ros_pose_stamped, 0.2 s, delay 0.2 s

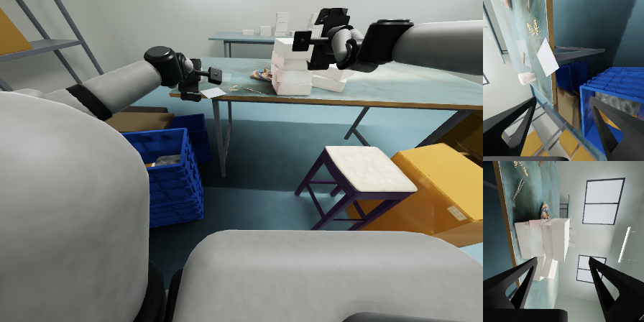R 659 -170 227, 97 14 -18, 18 3 98, 89. L 657 234 83, 71 0 -71, -71 0 -71, 89. Base. Camera 64 62 304, 69 -1 -73, 0 -100 2
right_pose: {position: {x: 0.6593, y: -0.1705, z: 0.2274}, orientation: {x: 0.502, y: 0.581, z: 0.485, w: 0.418}}
right_gripper: {position: 0.0889}
left_pose: {position: {x: 0.6569, y: 0.2335, z: 0.0829}, orientation: {x: -0.652, y: 0.655, z: -0.270, w: 0.271}}
left_gripper: {position: 0.0892}
base: {forward: 0.0000, left: 0.0000, turn_left: 0.000}

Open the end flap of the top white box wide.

right_pose: {position: {x: 0.6593, y: -0.1704, z: 0.2275}, orientation: {x: 0.501, y: 0.581, z: 0.485, w: 0.418}}
left_pose: {position: {x: 0.6568, y: 0.2338, z: 0.0829}, orientation: {x: -0.652, y: 0.654, z: -0.270, w: 0.272}}
left_gripper: {position: 0.0889}
base: {forward: 0.0193, left: -0.0066, turn_left: 0.001}
